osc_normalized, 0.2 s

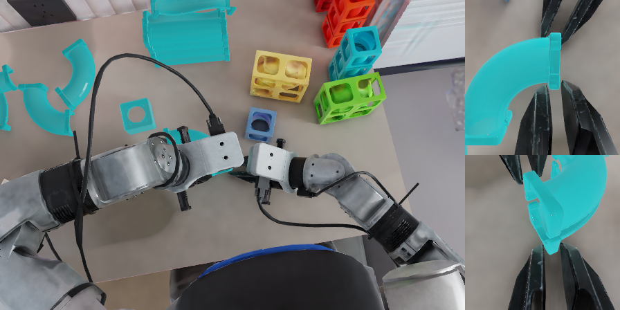R 211 -4 12, 31 83 -47, 94 -35 -1, 11. L 209 45 56, 3 -35 -94, -100 -9 0, 8. Camera 99 22 709, 19 -4 -98, -20 -98 0

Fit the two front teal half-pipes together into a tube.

[0.000, 0.000, 0.000, 0.000, 0.000, 0.000, 1.00, 0.004, -0.001, -0.020, 0.000, 0.000, 0.000, 1.00]
